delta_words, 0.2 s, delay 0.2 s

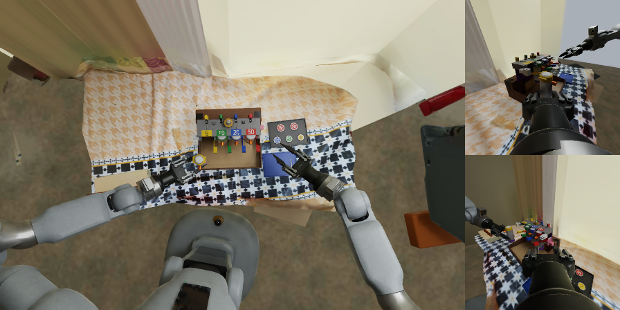R 163 915 115, -70 35 63, 67 1 74, 45. L -116 979 82, 79 39 47, 51 0 -86, 38. Camera 1082, 0 99 11, 100 0 0

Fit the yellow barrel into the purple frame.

R right 0 tipaway 0 open 1 L right 31 up 4 tipaway 1 ccw 1 tipright 1 close 38
